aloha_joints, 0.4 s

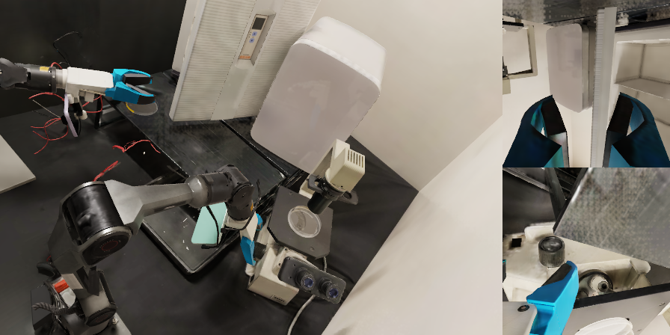R joints -12 82 -67 -9 53 7, 372 -404 -34, 43 -23 -87, 85 43 31, 70. L joints -42 52 -32 -45 -18 -6, 342 38 165, 87 -49 -4, 49 87 0, 69. Camera -169 -514 702, 68 27 -68, 61 -72 33
[-0.728, 0.915, -0.556, -0.782, -0.314, -0.101, 0.50, -0.218, 1.431, -1.174, -0.149, 0.933, 0.121, 0.51]

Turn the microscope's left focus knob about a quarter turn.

done
